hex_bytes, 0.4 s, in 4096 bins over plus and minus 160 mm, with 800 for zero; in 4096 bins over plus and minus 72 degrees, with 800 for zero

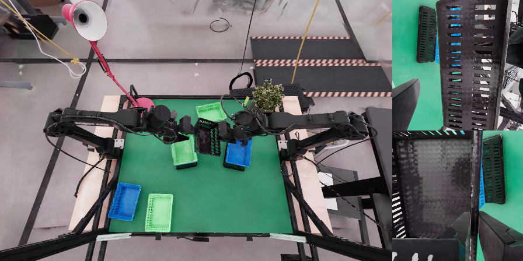R 92 711 266, -75 66 0, 66 75 0, 6. L -26 662 265, 82 57 1, 57 -82 -1, 78. Camera 922, -1 92 40, 100 1 0

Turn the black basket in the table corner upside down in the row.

800800800800800800FFF7F67F39397F07FA7FC770
